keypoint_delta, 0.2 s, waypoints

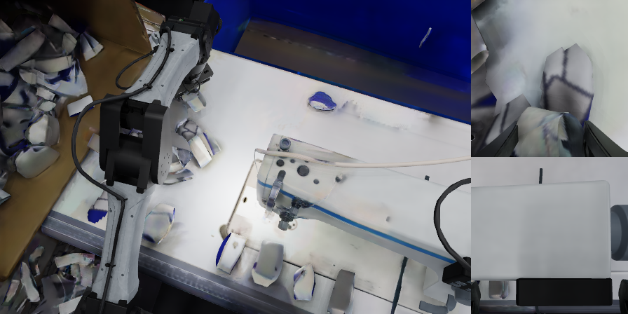R 362 503 104, 16 89 44, 94 0 -35, 98. L -128 769 555, -27 93 25, 80 7 60, 44. Camera 812, 0 90 43, 100 0 0

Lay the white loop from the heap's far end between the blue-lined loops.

R500500500496500501504500498 L515453490491487521499493525
